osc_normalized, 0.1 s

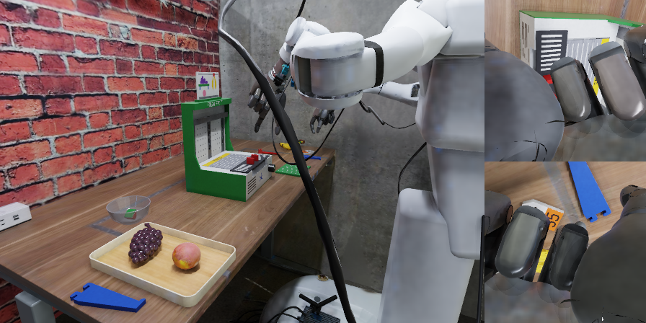R 382 -488 148, 8 35 -93, -50 82 26, 46, tips -23 -128 249, -21 -185 250, -3 -137 150, 18 -140 143, 34 -152 127. L 399 145 257, 9 36 -93, 91 -42 -7, 87, tips -57 117 239, -60 219 238, -19 146 142, 0 150 131, 19 159 122. Camera 42 970 418, 45 -85 -28, -88 -47 0

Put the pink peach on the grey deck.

[0.000, 0.000, 0.000, 0.000, 0.000, 0.000, -0.04, 0.000, 0.000, 0.000, 0.000, 0.000, 0.000, 0.000, 0.000, 0.000, 0.000, 0.000, 0.000, 0.000, 0.000, 0.000, -0.021, 0.055, -0.014, -0.024, 0.022, 0.026, -0.91, 0.000, 0.000, 0.000, 0.000, 0.000, 0.000, 0.000, 0.000, 0.000, 0.000, 0.000, 0.000, 0.000, 0.000, 0.000]
